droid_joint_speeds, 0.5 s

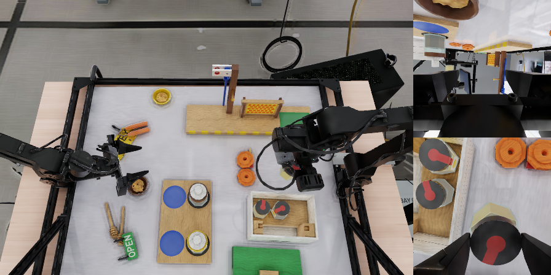R joints 4 74 68 -79 -1 -4, -16 -239 177, -2 10 -100, 99 14 -1, 43. L joints -11 41 0 20 -29 -14, 30 199 103, 31 -90 -31, 94 34 -6, 80. Camera -314 8 1000, 43 -1 -90, 0 -100 1

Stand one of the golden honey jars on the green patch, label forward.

[-0.98, 0.26, -0.09, 0.25, 0.01, 0.48, 0.59, 0.00, 0.00, 0.00, 0.00, 0.00, 0.00, 0.00]
